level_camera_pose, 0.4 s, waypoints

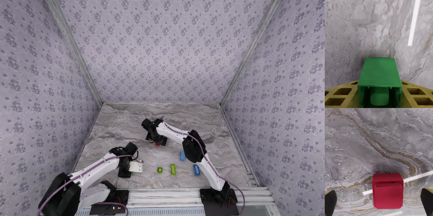R -20 849 453, 3 99 15, 95 2 -31, 89. L -191 847 245, 1 100 0, 4 0 -100, 31. Camera 875, 2 73 68, 100 -3 0
R495712363503599515595502469089 L452712311501600500504500400031

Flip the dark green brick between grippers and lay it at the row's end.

R498714362509599513594496467090 L451712310499600497504497400020
